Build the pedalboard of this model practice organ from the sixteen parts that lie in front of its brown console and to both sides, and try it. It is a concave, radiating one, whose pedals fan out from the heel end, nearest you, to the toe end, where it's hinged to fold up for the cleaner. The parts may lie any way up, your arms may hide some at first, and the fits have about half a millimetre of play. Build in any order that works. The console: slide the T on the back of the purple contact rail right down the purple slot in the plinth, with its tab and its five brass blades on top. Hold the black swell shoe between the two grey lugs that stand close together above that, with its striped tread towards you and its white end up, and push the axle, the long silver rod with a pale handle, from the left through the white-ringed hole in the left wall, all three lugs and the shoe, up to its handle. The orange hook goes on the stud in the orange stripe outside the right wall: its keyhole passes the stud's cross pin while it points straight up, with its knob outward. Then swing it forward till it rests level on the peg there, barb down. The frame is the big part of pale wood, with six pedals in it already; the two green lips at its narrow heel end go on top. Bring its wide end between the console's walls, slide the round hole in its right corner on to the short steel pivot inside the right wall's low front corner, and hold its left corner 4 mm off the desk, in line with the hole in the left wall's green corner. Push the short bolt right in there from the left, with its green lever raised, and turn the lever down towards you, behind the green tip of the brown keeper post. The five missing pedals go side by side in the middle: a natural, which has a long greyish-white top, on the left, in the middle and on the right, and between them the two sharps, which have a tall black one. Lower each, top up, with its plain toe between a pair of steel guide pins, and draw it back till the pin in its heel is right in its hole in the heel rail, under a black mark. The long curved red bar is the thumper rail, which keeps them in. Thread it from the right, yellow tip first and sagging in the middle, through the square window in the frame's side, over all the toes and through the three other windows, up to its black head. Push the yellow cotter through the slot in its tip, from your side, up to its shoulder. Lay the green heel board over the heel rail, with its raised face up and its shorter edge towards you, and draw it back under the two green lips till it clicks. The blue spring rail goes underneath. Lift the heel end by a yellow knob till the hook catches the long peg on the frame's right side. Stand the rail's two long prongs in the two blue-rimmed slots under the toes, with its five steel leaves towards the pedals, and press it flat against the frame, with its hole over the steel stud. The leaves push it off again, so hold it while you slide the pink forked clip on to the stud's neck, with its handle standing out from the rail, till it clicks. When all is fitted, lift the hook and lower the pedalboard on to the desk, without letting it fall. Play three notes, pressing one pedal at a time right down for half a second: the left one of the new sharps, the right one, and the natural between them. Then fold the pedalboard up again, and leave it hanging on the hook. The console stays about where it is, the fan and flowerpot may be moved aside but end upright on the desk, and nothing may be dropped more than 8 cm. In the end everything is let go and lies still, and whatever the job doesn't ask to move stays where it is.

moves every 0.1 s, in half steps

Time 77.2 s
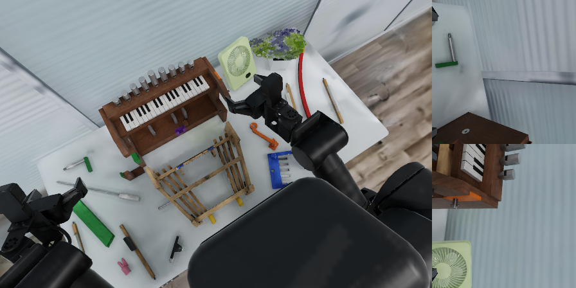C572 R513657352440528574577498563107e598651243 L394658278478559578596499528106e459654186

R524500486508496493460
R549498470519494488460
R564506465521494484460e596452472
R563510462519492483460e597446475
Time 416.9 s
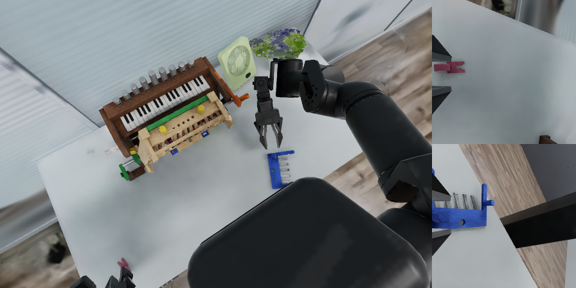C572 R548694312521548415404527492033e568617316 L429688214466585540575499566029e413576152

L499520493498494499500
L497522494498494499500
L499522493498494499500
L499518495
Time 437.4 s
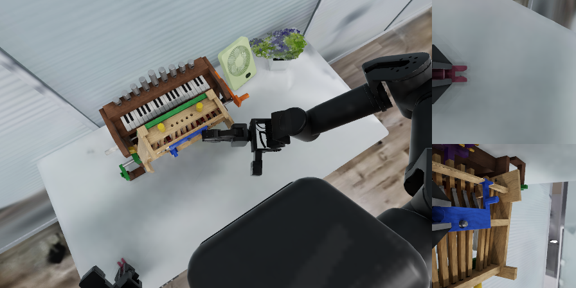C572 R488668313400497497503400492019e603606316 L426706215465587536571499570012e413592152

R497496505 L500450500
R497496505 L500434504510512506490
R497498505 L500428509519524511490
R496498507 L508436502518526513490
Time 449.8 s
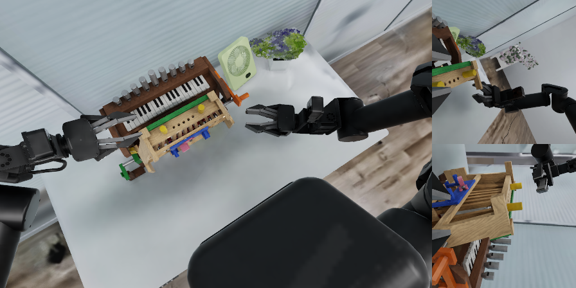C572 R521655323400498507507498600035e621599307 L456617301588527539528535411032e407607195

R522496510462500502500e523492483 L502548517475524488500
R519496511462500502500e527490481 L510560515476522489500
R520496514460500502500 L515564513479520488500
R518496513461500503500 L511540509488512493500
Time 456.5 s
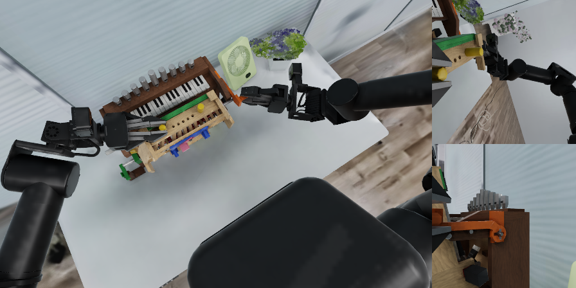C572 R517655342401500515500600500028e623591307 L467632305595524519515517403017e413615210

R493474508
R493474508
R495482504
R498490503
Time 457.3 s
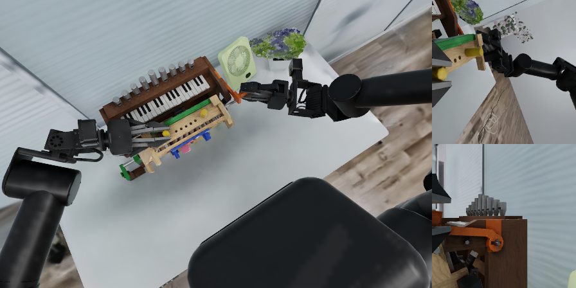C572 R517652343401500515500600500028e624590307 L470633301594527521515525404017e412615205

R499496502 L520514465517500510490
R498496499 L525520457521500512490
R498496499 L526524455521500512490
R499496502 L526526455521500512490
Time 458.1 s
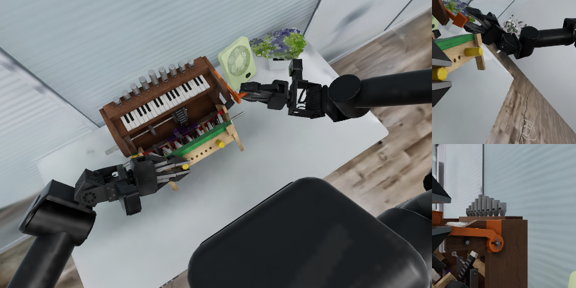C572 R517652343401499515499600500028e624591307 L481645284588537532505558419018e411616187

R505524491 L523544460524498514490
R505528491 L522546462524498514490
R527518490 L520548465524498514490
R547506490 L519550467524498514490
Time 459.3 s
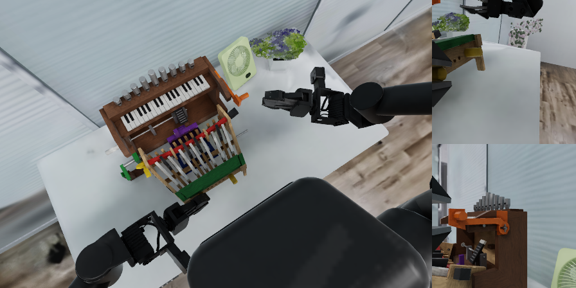C572 R535656339401500515500600500028e631589300 L491681267573540555478590463018e416621171

L502532497512500507490e518520489
L503526499510500506490e517518491
L502532501517498507490
L502530501515498506490
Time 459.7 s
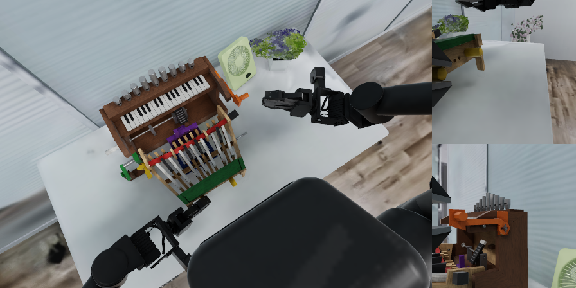C572 R535656339401500515500600500028e632589299 L491688266571539558473592471017e419624169

L502520501510500503490
L501514503508500502490
L501512503507500504490
L501506503
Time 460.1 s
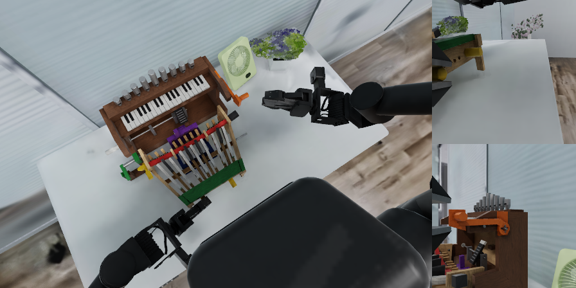C572 R535656339401500515500600500028e632589299 L491693266570538561470592476017e421626169

L501504503504500500490
L501506503506500501490
L501506503506498501490
L501504503
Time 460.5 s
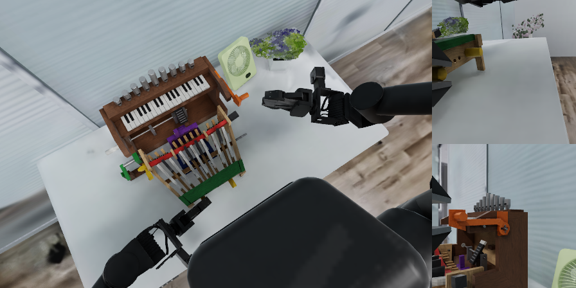C572 R535656339401500515500600500028e632589299 L491695266569537562469593479017e422627169

L501504503504500500490
L501504503505500503490
L501504503
hold
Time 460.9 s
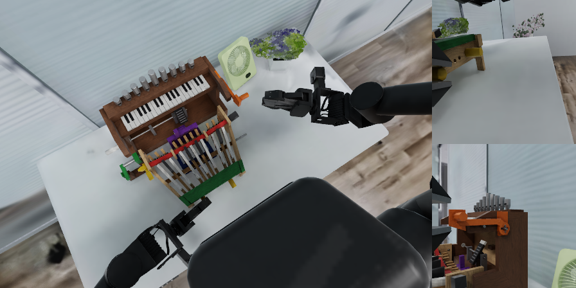C572 R535656339401500515500600500028e632589299 L491696266568537563468593481017e422628169

hold
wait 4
L501498503502500501514
L499498502502500501512
L500498500501500498509
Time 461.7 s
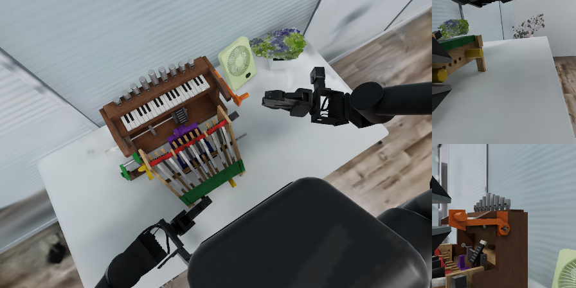C572 R535656339401500515500600500028e632589299 L492696267568536563467593482027e423628169

hold
L498504499
L498504499
L498502496
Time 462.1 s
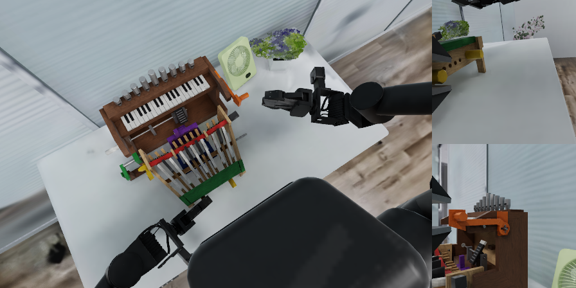C572 R535656339401500515500600500028e632589299 L492696267568535564468593483027e423628169

L498502496
L498502496
L498502496
L498502496
L498502496
L498502499
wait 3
R484464491503498490472
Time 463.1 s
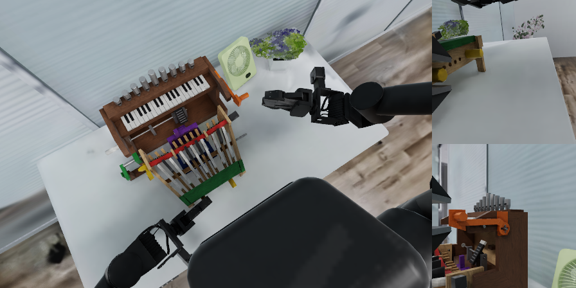C572 R534656338401502514502600500021e632589298 L491696267569536563468593482027e423628169

R469426485506498481472
R454426483514498480485
R444454477517496475500
R438482472517494470500
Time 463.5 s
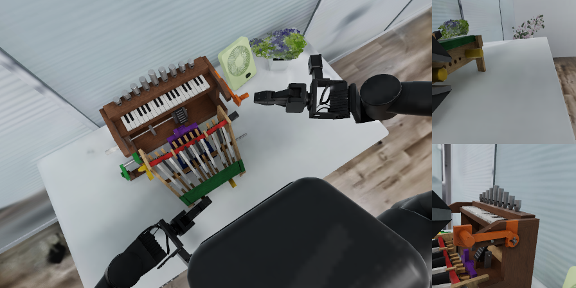C572 R525647334403521513523597509000e638585292 L491696266569536563468593482027e423628169

R438492472517494470500
R437504469515494469500
R435508468515494469500
R435516468515494469500
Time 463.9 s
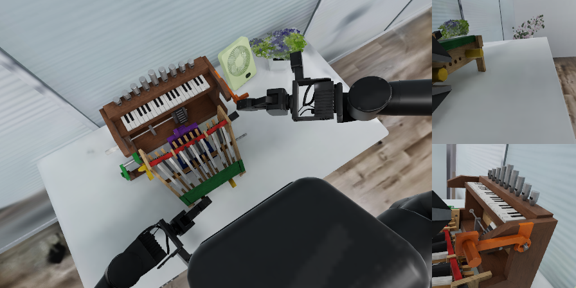C572 R513649329411544514546587520000e634585297 L491696267569536563468593482027e423628169

R436518466515492469500
R437522464515492469500
R438522467514494471500
R438526467512492470500
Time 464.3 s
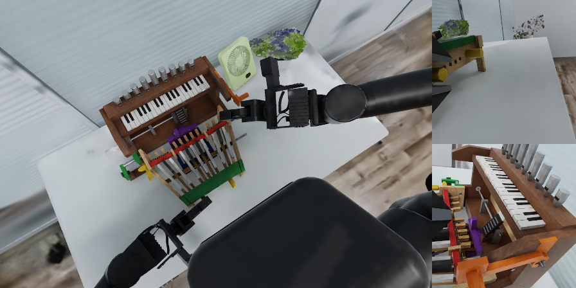C572 R501655323424562516564570531000e622587308 L491696267569536563468593482027e423628169

R438528467513492468500e419528557
R439530470515494469500e413532552
R441536466511494472500
R444538468512492470500
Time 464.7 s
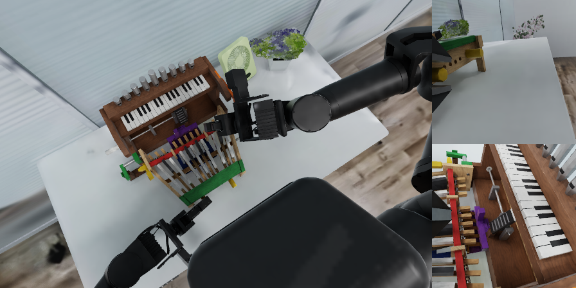C572 R490662317440577521577549540000e603592319 L491696267569536563468593482027e423628169

R442536472515494469500
R443538475515494469500
R446540474512494470500
R465524485508496482500
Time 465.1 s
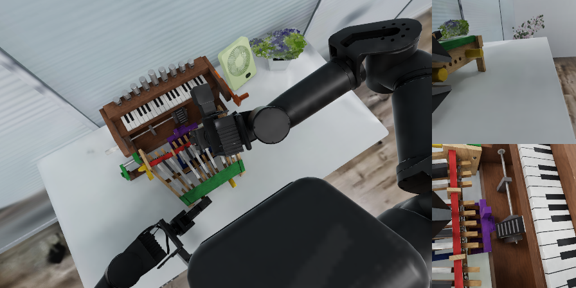C572 R480669312456586527584528547000e581595324 L491696267569536563468593482027e423628169

R471522486508496486500e443518500
R475530491509498480500e437520497
R472528484505496482500
R478520490505498487500
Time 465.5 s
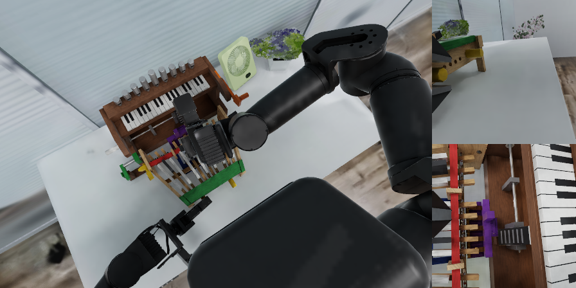C572 R475674310467589531585514550000e569597324 L491696267569536563468593482027e423628169

R488520498506498490500
R492520498504498489500
R497520498504500489500
R496516500505498491500
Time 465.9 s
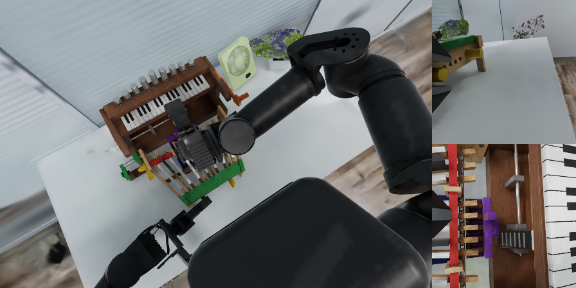C572 R473677309473590534586506551000e562598323 L491696267569536563468593482027e423628169

R497516501504498493500
R497516501503500490500
R497516498503500490500
R497510498
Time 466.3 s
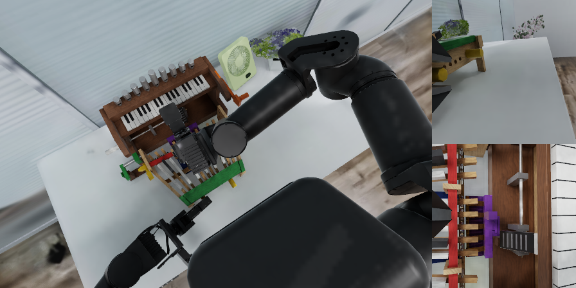C572 R473680309478591536585500552000e558598322 L491696267569536563468593482027e423628169

R500506500
R502504501
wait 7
R500512500
R500522500
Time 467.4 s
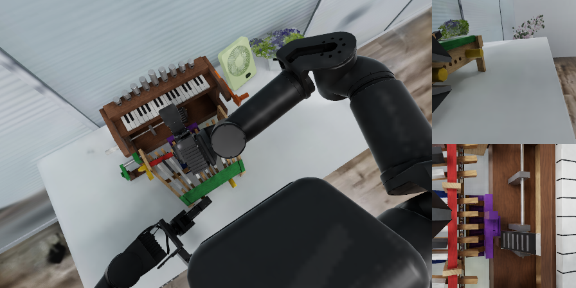C572 R473681309478591536585500552000e558599322 L491696267569536563468593482027e423628169

R500524500
R500518500
R500512500
R500512500
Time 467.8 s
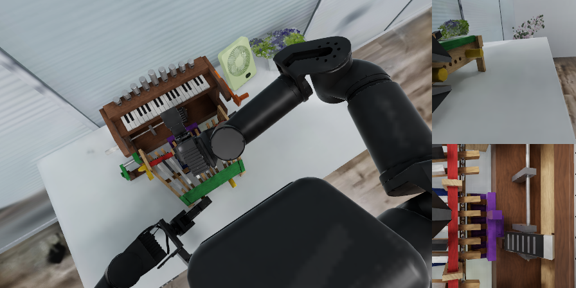C572 R473685309479591536585499552000e557601321 L491696267569536563468593482027e423628169

R499512502
R499514502
R500514500
R500508500
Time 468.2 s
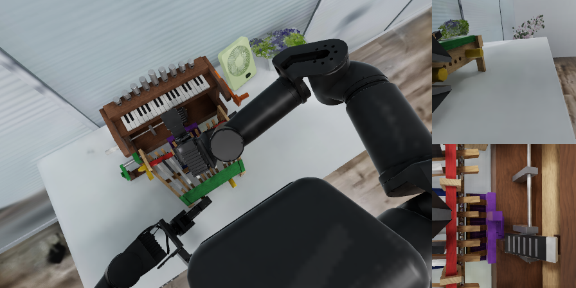C572 R472687309478591536585500552000e557602321 L491696267569536563468593482027e423628169

R502506501
R503506499
R503506499
R503506499
R503506499
R503506499
R503506499
R503506499
R503506499
R503506499
R503506499
R503506499
R503506499
R503506499
R503486499
R503468499
R518474513
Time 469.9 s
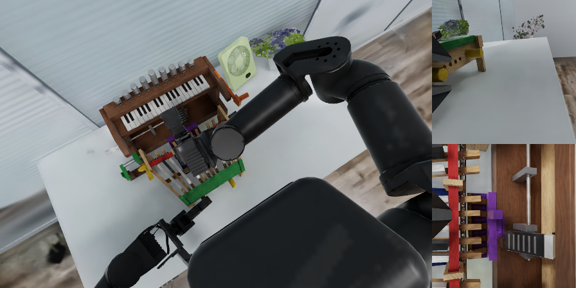C572 R473684310479591536585499552000e558601321 L491696267569536563468593482027e423628169

R528490523
R529500521
R523502516
R520504514
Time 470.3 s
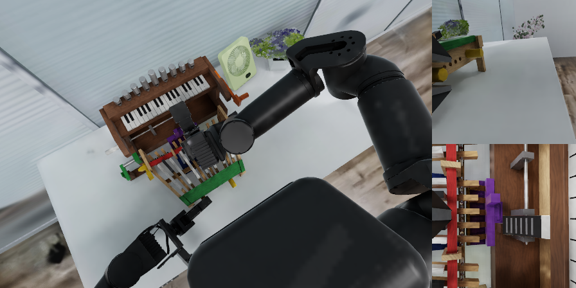C572 R479684313479591536586500552000e564599323 L491696267569536563468593482027e423628169

R517506510
R514504508
R510502506
R505506503
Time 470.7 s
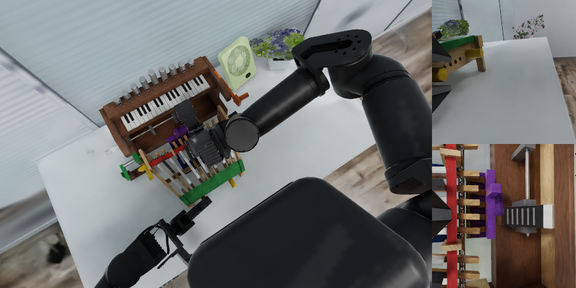C572 R481685315479591536586500552000e566599323 L491696267569536563468593482027e423628169

R500510500
R500514500
R500514500
R502508501
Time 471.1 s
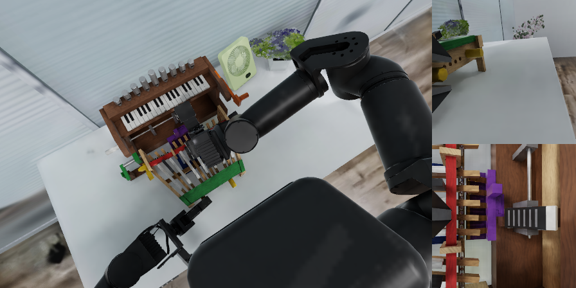C572 R481687315478591536585500552000e566600323 L491696267569536563468593482027e423628169

R502506501
R503506502
R503506502
R503506502
R503506502
R503506502
R503506502
R504506500
R504506500
R503506502
R503506502
R503506502
R503506502
R503506502
R503488502
R503468502
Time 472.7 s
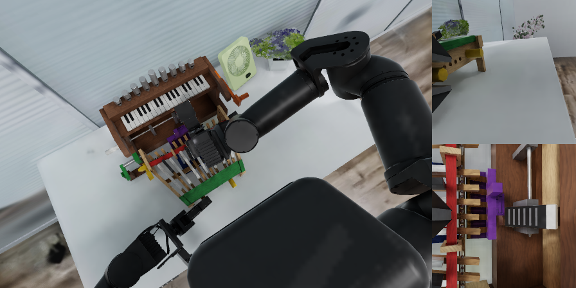C572 R481687315479591536585500552000e566600323 L491696267569536563468593482027e423628169

R506474473
R505488447
R510504434
R509508443
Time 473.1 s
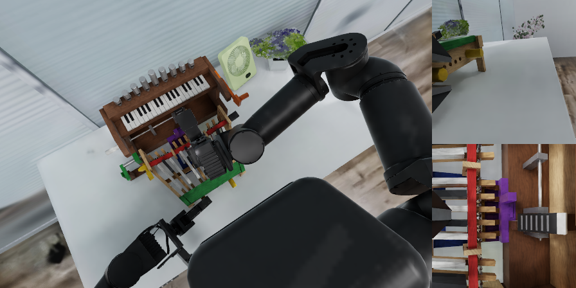C572 R483684306479591537586499552000e565601323 L491696267569536563468593482027e423628169

R506506457
R502514476
R500522491
R501524498
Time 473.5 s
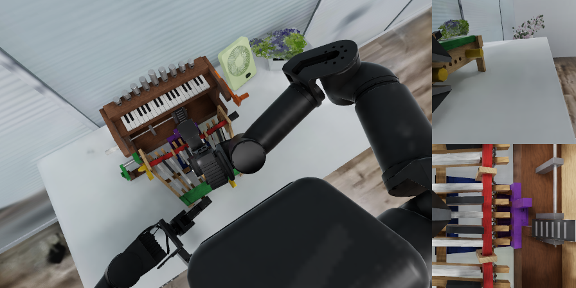C572 R484687302479591536585499552000e564604322 L491696267569536563468593482027e423628169

R500518500
R500514500
R500510500e490492501
R500512500e488490500
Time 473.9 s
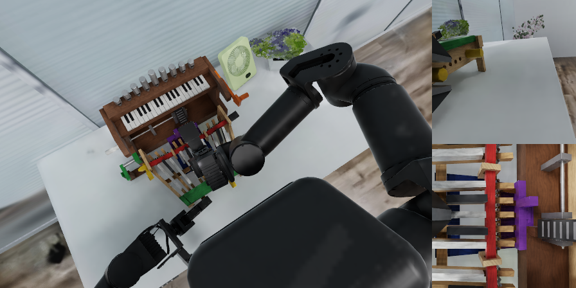C572 R484690301479591536585500552000e563604321 L491696267569536563468593482027e423628169

R498510503
R501512503
R501508503
R502506501
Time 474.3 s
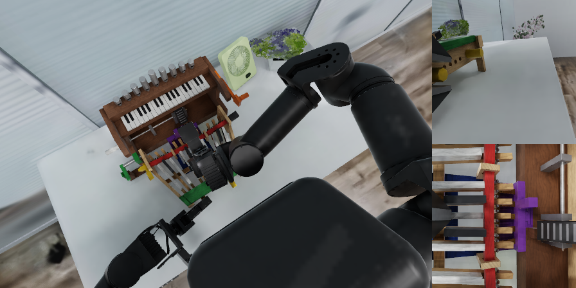C572 R483691301478591536585500552000e562604321 L491696267569536563468593482027e423628169

R502506501
R502506501
R502506501
R504506500
R504506500
R502506501
R503506499
R504506500
R504506500
R504506500
R503506499
R503506499
R504506500
R504484500 L500500500500500500473
R504462500 L500500500500500500473
R499448502 L500500500500500500484
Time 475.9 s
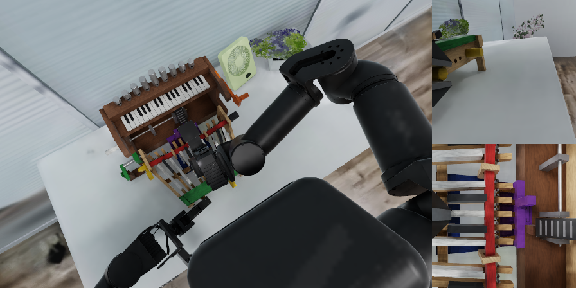C572 R484687301479591536585499552000e563602322 L491696266568536563468593482017e423628169

R494444503 L500498500500500500483
R523464499497502505500 L500498500500500500483
R551484495494504506500
R569496500495504501500
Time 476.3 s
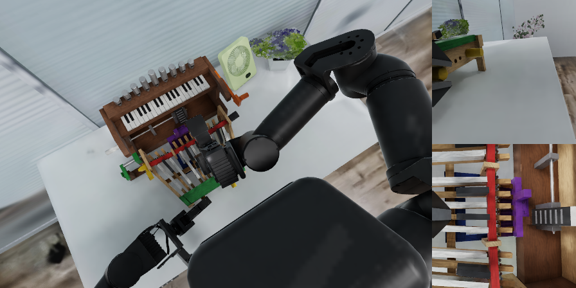C572 R491681301478591534586502551000e571599324 L491696266568536563468593482017e423628169

R569496505495504501500
R567494515496504502500
R568494518496502502500
R567492520496502502500
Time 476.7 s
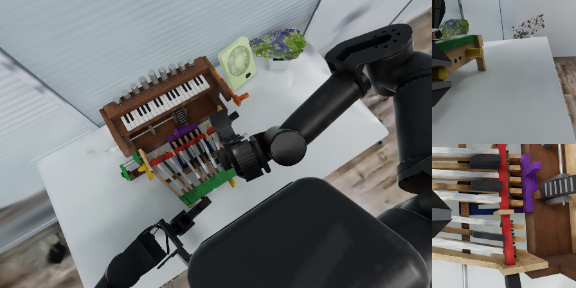C572 R504681304477592531587505549000e587596323 L491696266568536563468593482017e423628169

R566492521496504502500
R564492525
R564492525497504501500
R564490525
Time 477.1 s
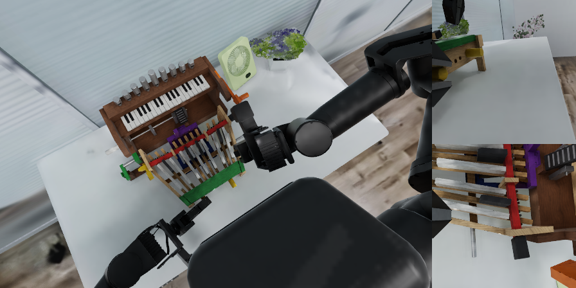C572 R516680307477593530588507547000e601592320 L491696266568536563468593482017e423628169

R563490527498504503500
R562490528
R564490529497504501500
R562490528
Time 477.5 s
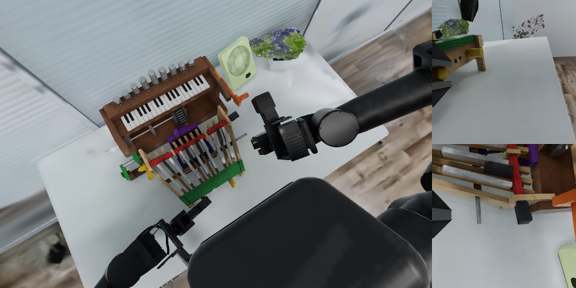C572 R529679312476593528588509546000e618588312 L491696266568536563468593482017e423628169

R561488530498504503500
R561488530498504503500
R564490534499506502500
R562490537499506502500
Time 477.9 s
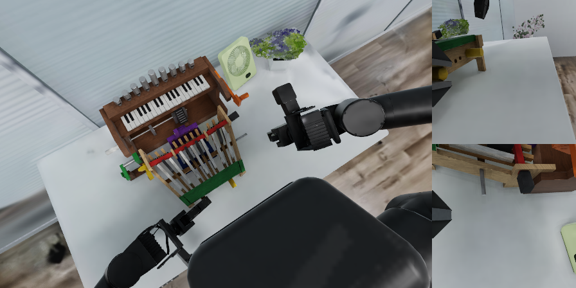C572 R544677317475594525589511544000e633586298 L491696266568536563468593482017e423628169

R560488536498504503500
R534490526
R530492524502504501500
R536492521499502502500
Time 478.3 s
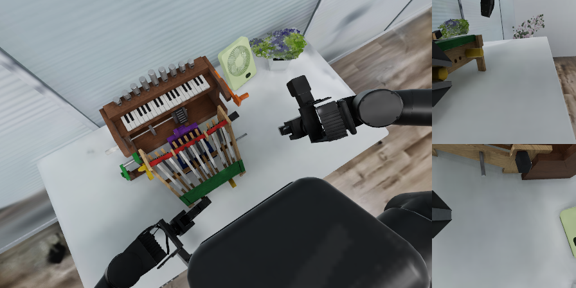C572 R552676322474594524589513543000e639586289 L491696266568536563468593482017e423628169

R539492525
R521494519499504502500e507488488
R515494513e504488493
R520498509497502501500
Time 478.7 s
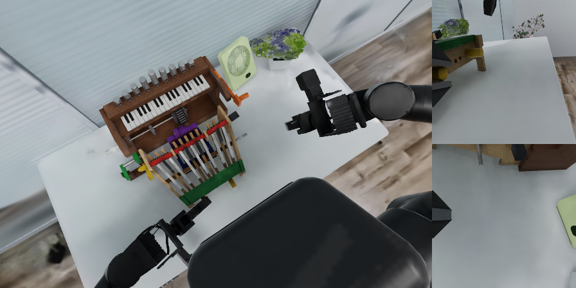C572 R557675325474594523590515542000e642585285 L491696266568536563468593482017e423628169

R522498510
R516496512499504502500
R513496510
R510496510
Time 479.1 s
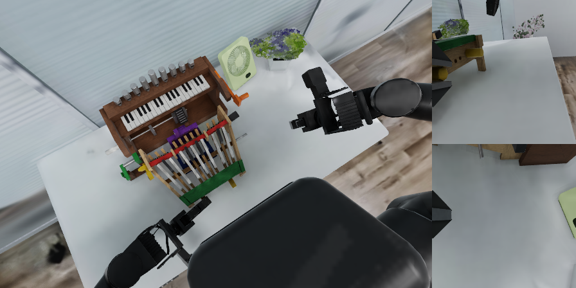C572 R561675326473594522590516540000e643584282 L491696266568536563468593482017e423628169

R510496510499502502500
R513496510
R509496508
R503496506
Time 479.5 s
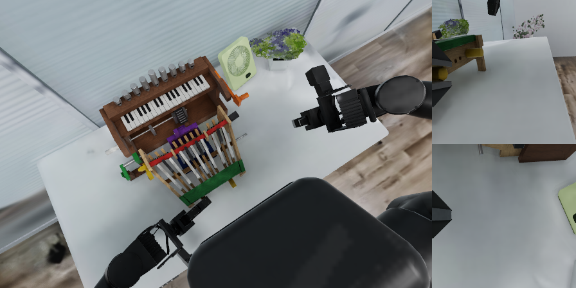C572 R563675327473594521590517539000e644584281 L491696266568536563468593482017e423628169

R500498504
R500498504
R500498504
R500498504
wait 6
L501466498486500492490
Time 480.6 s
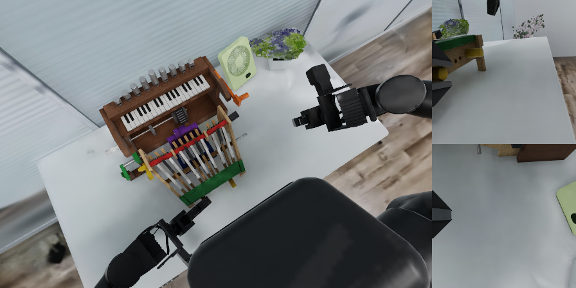C572 R563675327473594521590517539000e644584281 L491695266569537563469593480017e422627169

L501432498472500484490
L495418504470502483490
L493418508471502481490
L489418515471502481490
